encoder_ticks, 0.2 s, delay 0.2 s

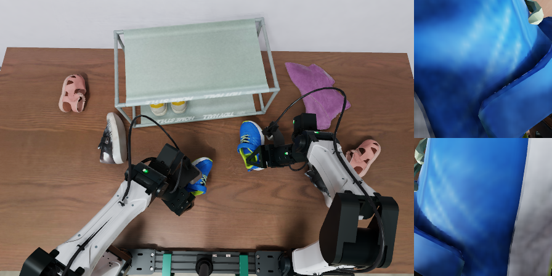R joints -3 107 64 -50 -42 -13, 313 -158 64, 0 66 -75, 14 -74 -66, 60. L joints -30 87 52 -52 22 12, 190 71 73, -14 -35 -93, -65 -68 36, 72. Camera 150 6 848, 28 -1 -96, 2 -100 1
2013,3268,2775,1480,1568,1901,60,1703,3041,2642,1456,2302,2188,72

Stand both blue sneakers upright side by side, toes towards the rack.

2028,3461,2822,1409,1364,1732,54,1827,3132,2547,1765,2617,1762,65
